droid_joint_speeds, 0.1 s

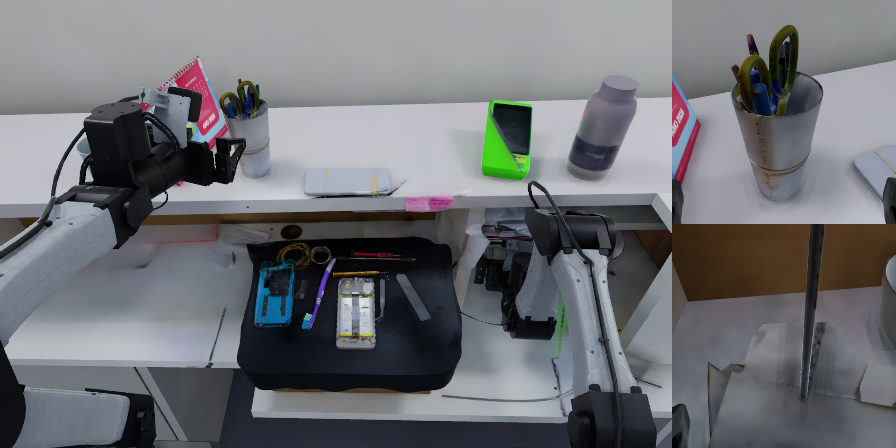R joints -2 162 63 82 2 1, 524 -339 48, 95 -8 -29, -9 -100 -1, 97. L joints -6 64 49 3 15 2, 383 230 473, 92 -34 -19, -35 -94 1, 98. Camera -253 -3 872, 74 5 -67, 4 -100 -3

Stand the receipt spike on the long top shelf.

[0.00, 0.00, 0.01, 0.00, 0.00, 0.00, 0.00, 0.00, 0.00, 0.00, 0.00, 0.00, 0.00, 0.00]
